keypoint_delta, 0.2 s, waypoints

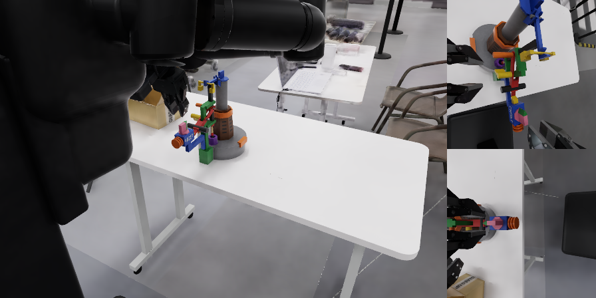R -126 389 847, 16 95 27, -86 0 50, 23. L -151 423 1001, 52 80 -28, -58 9 -81, 32. Camera 631, 0 52 85, 100 1 0

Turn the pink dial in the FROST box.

R500504498496500502504501497 L500500500497500496503499504
